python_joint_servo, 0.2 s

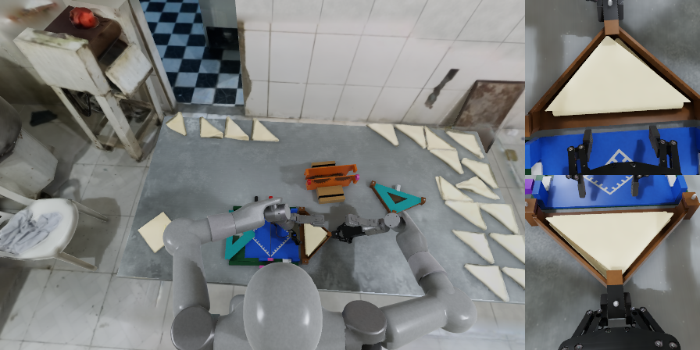R joints 51 71 -76 -75 42 -16 69, 375 -286 25, 2 76 -65, 100 -2 0, 18. L joints -80 12 96 -85 -53 51 -31, 377 -118 46, -2 -42 -91, -100 3 1, 70. Camera 14 45 1227, 49 -1 -87, -1 -100 0
right.servo_j([0.887, 1.247, -1.329, -1.314, 0.740, -0.278, 1.204])
right.gripper.move(0.018)
left.servo_j([-1.396, 0.215, 1.681, -1.482, -0.928, 0.886, -0.535])
left.gripper.move(0.070)

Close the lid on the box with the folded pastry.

right.servo_j([0.888, 1.251, -1.329, -1.278, 0.748, -0.304, 1.234])
right.gripper.move(0.004)
left.servo_j([-1.434, 0.352, 1.703, -1.581, -0.958, 0.807, -0.539])
left.gripper.move(0.047)
